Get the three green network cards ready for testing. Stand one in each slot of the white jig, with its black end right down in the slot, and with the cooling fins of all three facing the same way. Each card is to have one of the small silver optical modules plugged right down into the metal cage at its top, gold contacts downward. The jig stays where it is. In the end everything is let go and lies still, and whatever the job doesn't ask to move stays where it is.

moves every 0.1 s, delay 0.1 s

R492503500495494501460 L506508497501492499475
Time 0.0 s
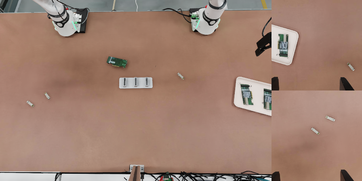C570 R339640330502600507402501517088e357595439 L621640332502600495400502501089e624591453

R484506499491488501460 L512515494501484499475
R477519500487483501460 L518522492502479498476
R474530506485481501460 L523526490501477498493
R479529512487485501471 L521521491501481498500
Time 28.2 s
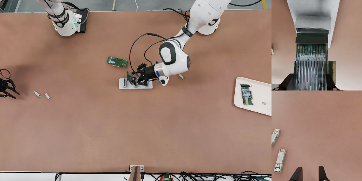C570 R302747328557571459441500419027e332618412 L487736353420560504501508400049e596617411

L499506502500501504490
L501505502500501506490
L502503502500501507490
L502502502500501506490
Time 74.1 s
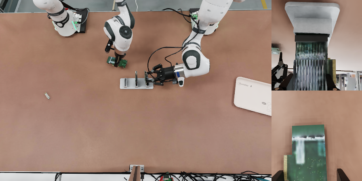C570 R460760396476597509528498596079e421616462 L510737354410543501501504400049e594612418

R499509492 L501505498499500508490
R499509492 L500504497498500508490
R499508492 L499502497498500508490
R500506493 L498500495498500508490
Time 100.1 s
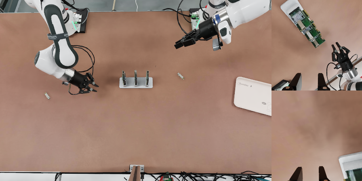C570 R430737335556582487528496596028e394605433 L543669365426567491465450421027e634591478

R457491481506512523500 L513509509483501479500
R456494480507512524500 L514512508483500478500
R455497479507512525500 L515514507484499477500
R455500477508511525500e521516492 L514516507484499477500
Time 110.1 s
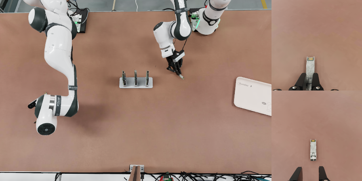C570 R354747319455571555577500563028e394662393 L568760369545571445423500436013e556633486

L501495502
L500487501
L500480502
L494466501503499506490
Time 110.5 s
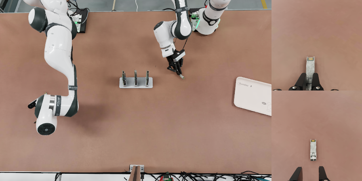C570 R354747319455571555577500563028e394662393 L568758369545570445423499436013e556633487

L488455501504497512490
L482453502507496519490
L480458504510495524490
L478467505513495527490
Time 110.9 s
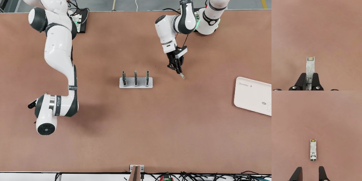C570 R354747319455571555577500563028e394662393 L564743365539572442424490436013e563624490

L476473504513495529490
L473477503513495529490
L470478502513495529490
L467478501513494528490
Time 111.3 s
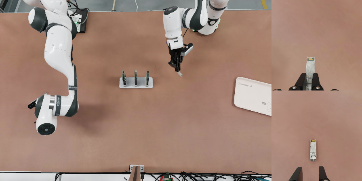C570 R354747319455571555577500563028e394662393 L558731363521584450432476431013e577608482

L466477500513493528490
L463477498514492527490
L461475495514492526490
L459474493515491525490
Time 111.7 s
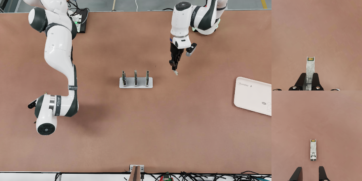C570 R354747319455571555577500563028e394662393 L551724362502591459445466423013e591598473

L459474493517490524490
L459474493518489522490
L459473492519489521490
L459473491519488520490
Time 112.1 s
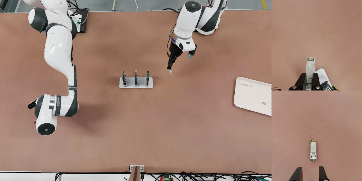C570 R354747319455571555577500563028e394662393 L542717360485594470462467414013e601593463

L459473490520487519490
L459473489521486517490
L459473489522484516490
L461474486523484514490
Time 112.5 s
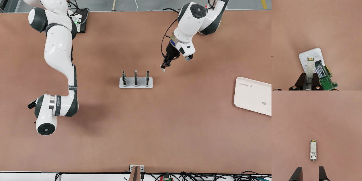C570 R354747319455571555577500563028e394662393 L532712360473595484478477405013e608592454

L462475484524484513490
L464478484525485511490
L466483486523486509490
L472486487519489506490
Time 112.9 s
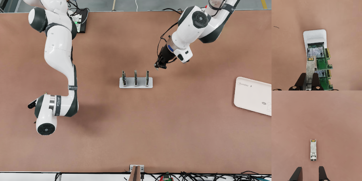C570 R354747319455571555577500563028e394662393 L522706358464593499494496400013e617594439

L477492488515491504490
L483495489512492502490
L487497488510493500490
L490498488508494500490
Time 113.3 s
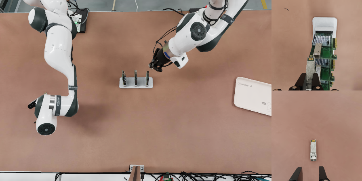C570 R354747319455571555577500563028e394662393 L515706358459591510500511401013e620599428

L491498487507494500490
L492498487507494500490
L493498487507494499490
L495496486505495499490
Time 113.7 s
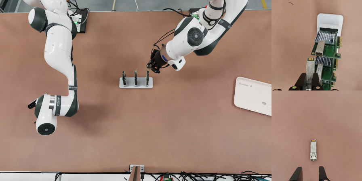C570 R354747319455571555577500563028e394662393 L512708358459590514504518402012e620601423

L497495486503496499490
L500494486502497499490
L502493487502497499490
L502493487501497499490
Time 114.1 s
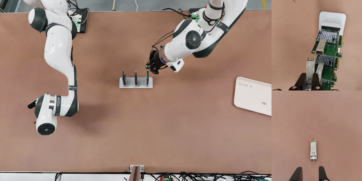C570 R354747319455571555577500563028e394662393 L510709358458589516505520402012e620603421

L502492487501497499490
L502493488501497500490
L502496492
L502498496
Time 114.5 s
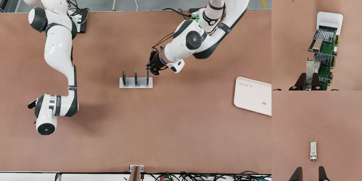C570 R354747319455571555577500563028e394662393 L511707355459590516507520402012e620603420

hold
L499500502
L499499503
L499499502
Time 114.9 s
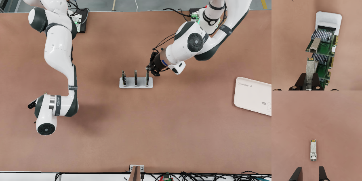C570 R354747319455571555577500563028e394662393 L511707354458589516508521403012e621604419

hold
hold
L502501500
L502501500
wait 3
L501506503
L500510504
L499513505
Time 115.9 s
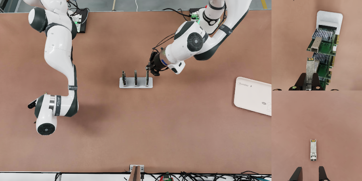C570 R354747319455571555577500563028e394662393 L511707355458589517508522403012e621604419

L498514504
L497511502
L497510500
L496510498
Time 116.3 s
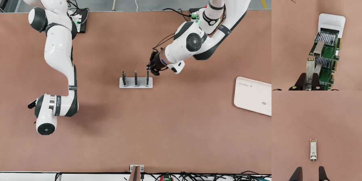C570 R354747319455571555577500563028e394662393 L511709357459590517508522403012e621604419

L496510498
L496511498
L495511498
L495511498
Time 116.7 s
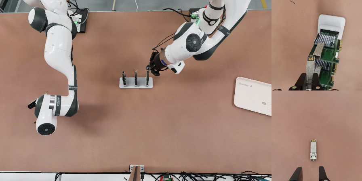C570 R354747319455571555577500563028e394662393 L512711357459590517508522403012e621604418

L495509498
L495508498
L495507498
L495506497
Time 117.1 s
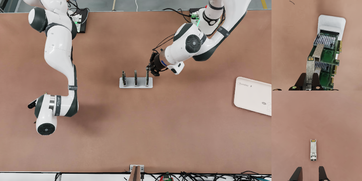C570 R354747319455571555577500563028e394662393 L512712357459590517508522403012e621605418

L495506498
L495505498
L496504499
L497503499
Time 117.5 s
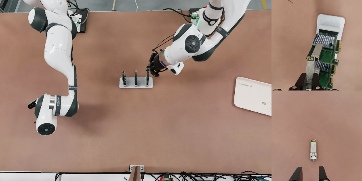C570 R354747319455571555577500563028e394662393 L511713356459590516508521403012e620605417

L499501499
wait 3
L500501498
L498501497
L497501496
L496501495
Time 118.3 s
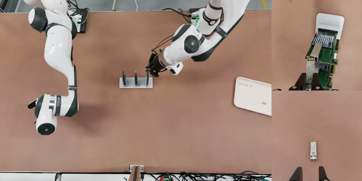C570 R354747319455571555577500563028e394662393 L510714356458590516508521403012e620605417

L495501495
L495501495
L495501496
L494499496
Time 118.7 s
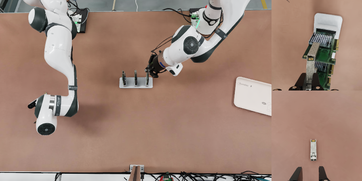C570 R354747319455571555577500563028e394662393 L510715355459590515508520402012e619606416

L495498497
L496498497500500501490
L497498498499501502490
L498499499499501503490
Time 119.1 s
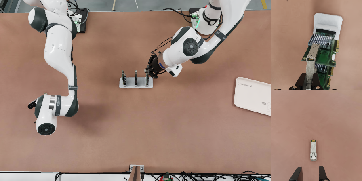C570 R354747319455571555577500563028e394662393 L510716355459590516508521403012e619607415

L498499499499501503490
L498499500499501503490
L499499501499501503490
L500500502499501503490
